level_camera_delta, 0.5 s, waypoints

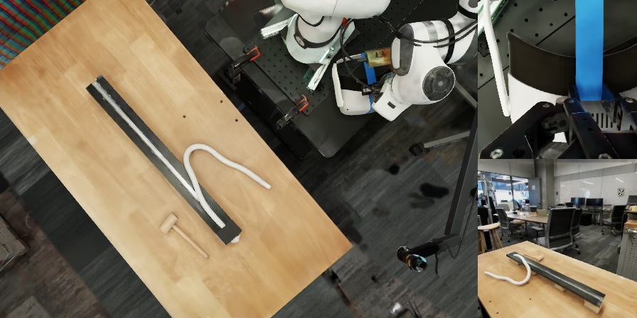R 400 1124 277, -5 98 21, 99 1 16, 25. Camera 1240, 0 100 6, 100 0 0

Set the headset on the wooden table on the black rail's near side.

R497442487502503499475
